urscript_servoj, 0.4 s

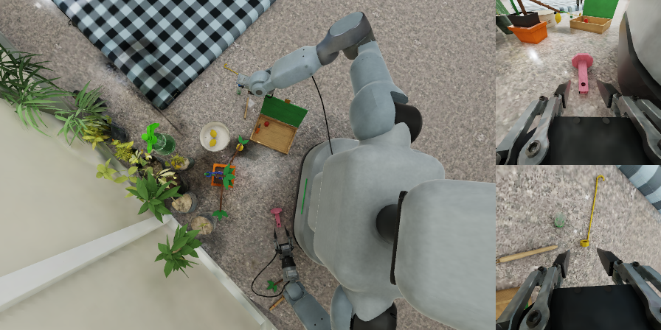R joints -52 29 -19 83 89 -37 43, 347 -528 77, 15 -35 -92, -16 -93 33, 53. L joints 90 -41 7 -70 -8 -45 23, 98 188 50, 28 -83 -49, -95 -33 0, 51. Camera 286 -44 1251, 2 -6 -100, -99 -15 -1
servoj([-0.8999, 0.5021, -0.3379, 1.4462, 1.5483, -0.6406, 0.7480]) # right
rq_move(122) # right
servoj([1.5781, -0.7143, 0.1305, -1.2155, -0.1405, -0.7884, 0.4089]) # left
rq_move(127) # left

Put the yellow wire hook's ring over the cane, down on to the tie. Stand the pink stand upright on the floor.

servoj([-0.8157, 0.4959, -0.4594, 1.4087, 1.6092, -0.6050, 0.7660]) # right
rq_move(121) # right
servoj([1.5986, -0.7332, 0.0818, -1.2153, -0.1302, -0.7851, 0.4421]) # left
